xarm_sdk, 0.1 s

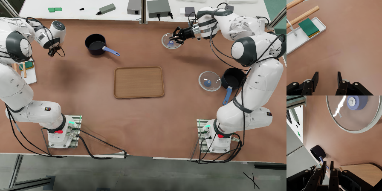R 641 -218 183, 9 83 -55, -62 -39 -68, 13. L 529 674 115, 5 54 -84, 96 -27 -12, 45. Camera -224 -22 1153, 38 0 -93, 2 -100 1
right.set_servo_cartesian([641.1, -218.0, 183.1, -128.8, 28.6, -27.3])
right.set_gripper_position(126)
left.set_servo_cartesian([529.0, 674.2, 114.9, -171.9, -31.9, 70.0])
left.set_gripper_position(432)

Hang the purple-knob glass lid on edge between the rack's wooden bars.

right.set_servo_cartesian([650.8, -261.1, 197.6, -125.6, 22.3, -27.9])
right.set_gripper_position(431)
left.set_servo_cartesian([529.0, 674.2, 114.9, -171.9, -32.0, 70.0])
left.set_gripper_position(430)
